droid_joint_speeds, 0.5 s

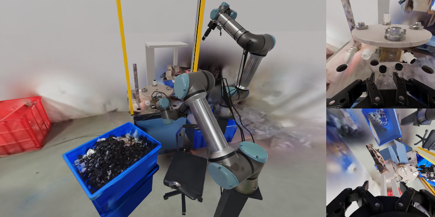R joints -141 -81 -71 -98 112 -48, 259 -721 1181, 49 -1 -87, 0 100 -1, 88. L joints 41 -41 96 -200 -103 -171, 589 -227 662, 35 -74 -57, -90 -43 1, 54. Camera 292 887 1325, 19 -84 -51, -98 -22 0

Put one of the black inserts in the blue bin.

[0.00, 0.00, 0.00, 0.00, 0.00, 0.00, 0.00, -0.03, 0.13, -0.23, 0.09, 0.02, -0.02, 0.38]
